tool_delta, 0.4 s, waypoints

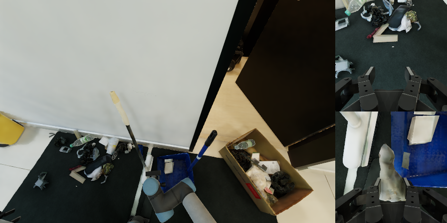R -109 1020 76, -1 100 8, 100 0 9, 37. L -875 902 -77, 28 83 47, 86 0 -51, 55. Camera 1198, -3 83 55, 100 3 0

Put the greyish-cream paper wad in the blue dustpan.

R512615548500502500463 L500500500
